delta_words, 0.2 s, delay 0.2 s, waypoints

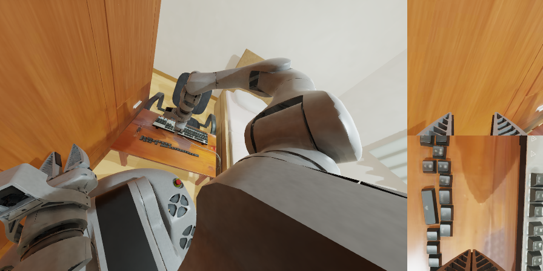R 45 589 527, 0 99 13, 8 -13 99, 0. L -251 402 184, -55 36 75, 70 -30 65, 35. Base. Head -43 54. Camera 687, 29 67 68, 92 -39 0

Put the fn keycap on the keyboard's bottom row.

R left 5 down 37 near 28 tipnear 2 cw 1 tipright 1 open 1 L up 1 tipaway 0 open 1 B500500500 E500499
